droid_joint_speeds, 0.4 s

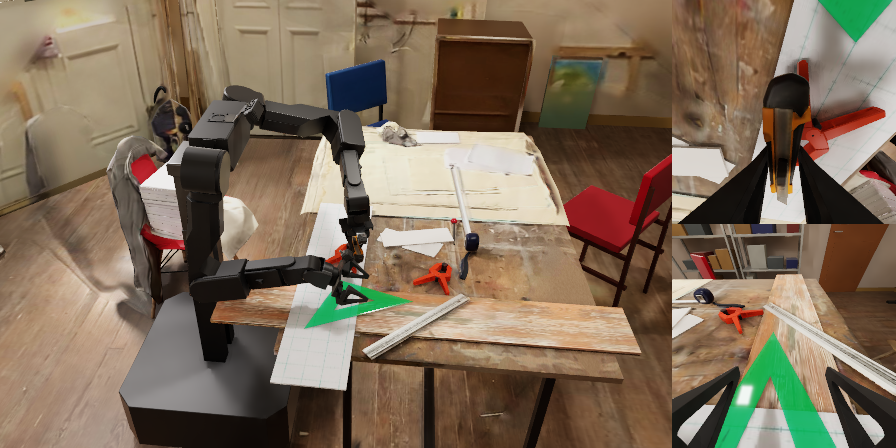R joints 4 4 -1 -106 -6 1 33, 444 -217 88, 94 3 -35, 3 -100 -2, 99. L joints 72 -17 -104 90 74 4 -72, 398 16 67, -1 0 -100, -96 -29 1, 31. Camera 502 -1548 1223, -9 82 -56, 99 11 0

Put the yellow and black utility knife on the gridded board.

[0.00, 0.00, 0.00, 0.00, 0.00, 0.00, 0.00, 0.01, 0.06, -0.21, -0.21, 0.49, -0.15, 0.02, 0.08, 0.85]
